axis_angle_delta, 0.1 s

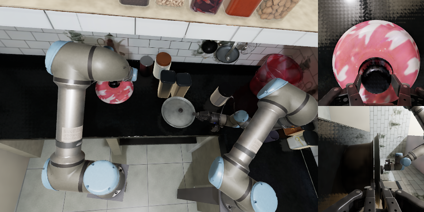R 494 -144 93, 3 100 -4, 1 4 100, 11. L 655 456 87, 1 0 -100, 17 99 0, 66. Camera -36 190 1173, 45 -7 -89, 11 -98 13

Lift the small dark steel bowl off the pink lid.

right position: 0.0 0.0 0.0; rotation: -0.38 0.92 0.11 0.1; gripper: 2.8
left position: -1.0 -4.1 0.5; rotation: -0.65 -0.61 -0.45 7.4; gripper: 2.5
